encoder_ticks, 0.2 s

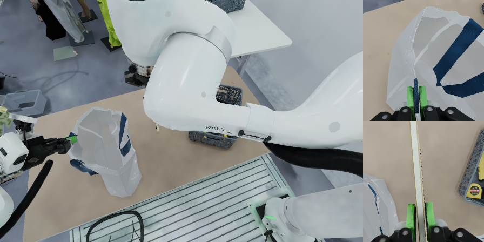R joints -11 1 57 -92 -19 108 61, 498 -17 390, 44 -1 -90, -19 -98 -8, 10. L joints -45 -37 39 -154 -17 162 37, 501 302 233, 52 -50 -70, -54 -82 19, 6. Camera 133 20 774, 48 -17 -86, -35 -94 -1
1926,2056,2691,1005,1830,3277,2747,10,1532,1626,2493,295,1859,3889,2468,6

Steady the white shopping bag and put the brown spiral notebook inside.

1942,2050,2698,991,1844,3328,2745,0,1532,1626,2493,295,1859,3889,2468,0
